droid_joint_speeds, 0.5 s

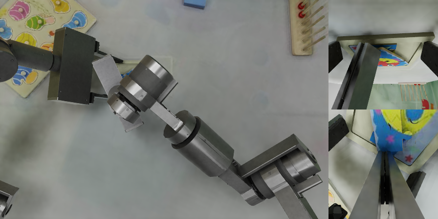R joints 154 -110 -131 -55 25 94 114, 517 73 26, 29 18 -94, -86 -38 -34, 0. L joints -121 -96 118 -81 -46 91 -123, 533 74 22, -7 -65 -76, 99 -10 0, 94. Camera 380 -38 789, 9 -2 -100, -2 -100 2

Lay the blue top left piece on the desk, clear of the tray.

[0.01, -0.02, -0.01, 0.01, -0.02, 0.01, 0.02, 1.00, 0.00, 0.03, 0.03, -0.01, -0.04, -0.04, 0.02, 0.00]
